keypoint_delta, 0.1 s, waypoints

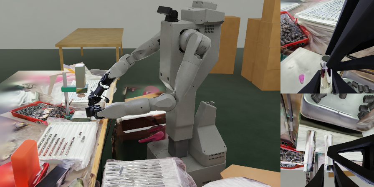R -352 750 1822, -55 79 -26, 40 -2 -92, 14. L -356 780 1807, -47 25 85, 87 -2 49, 16. Camera 840, 0 34 94, 100 0 0

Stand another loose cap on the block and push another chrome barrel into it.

R506484505500497493497497501 L500500500512500506489501493
